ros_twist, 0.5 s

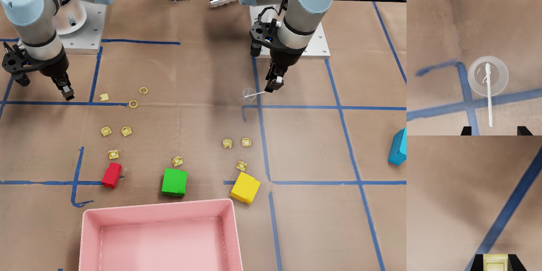R 302 -304 34, 0 0 -100, -86 -52 0, 21. L 294 255 85, -1 -8 -100, -98 19 0, 36. Camera 866 16 804, -49 6 -87, 2 100 6

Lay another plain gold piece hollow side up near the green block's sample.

right_twist: {linear: {x: 0.166, y: 0.195, z: 0.023}, angular: {x: 0.00, y: 0.01, z: 0.85}}
right_gripper: {position: 0.011}
left_twist: {linear: {x: 0.000, y: 0.000, z: 0.000}, angular: {x: 0.00, y: 0.00, z: 0.00}}
left_gripper: {position: 0.036}
